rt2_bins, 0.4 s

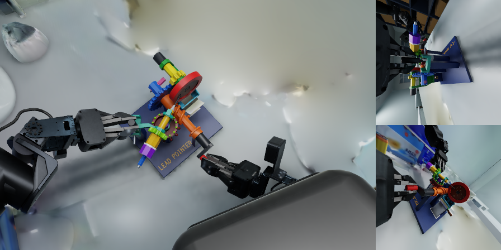R 239 -43 133, 72 61 -33, 25 -68 -69, 16. L 383 103 200, -6 -86 -51, 100 -7 1, 17. Camera 164 42 907, 23 -9 -97, -36 -93 0

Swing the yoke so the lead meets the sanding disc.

0 129 124 122 128 128 128 255 128 128 128 128 128 128 255
